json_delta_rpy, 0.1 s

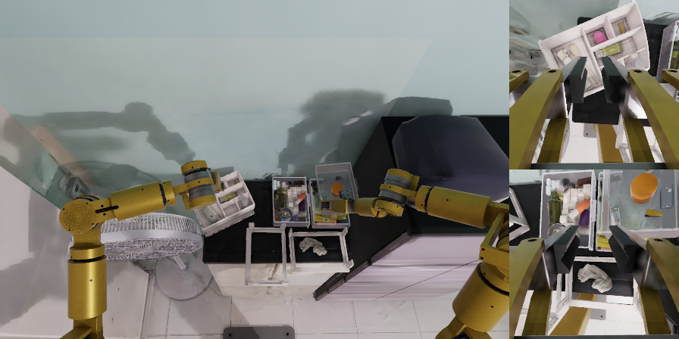R 502 -229 233, 41 15 -90, 4 -99 -15, 34. L 547 186 267, 31 0 -95, 8 -100 3, 17. Camera 57 56 1273, 50 -2 -87, -1 -100 1

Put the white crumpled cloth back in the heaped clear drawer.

{"right": {"grip": 0.38}, "left": {"position": {"x": 0.2, "y": -0.3, "z": -3.0}}}
